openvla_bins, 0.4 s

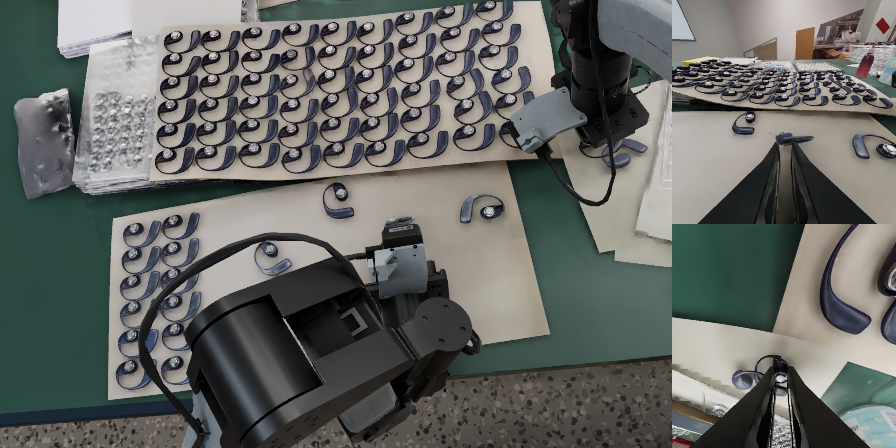R 322 -110 772, 32 38 87, -32 -82 47, 15. L 71 16 759, -8 -81 59, 98 -18 -11, 14. Camera 732, -20 -39 -90

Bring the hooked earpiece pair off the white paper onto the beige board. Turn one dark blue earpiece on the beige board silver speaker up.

128 128 128 128 128 128 28 127 132 130 114 129 130 71
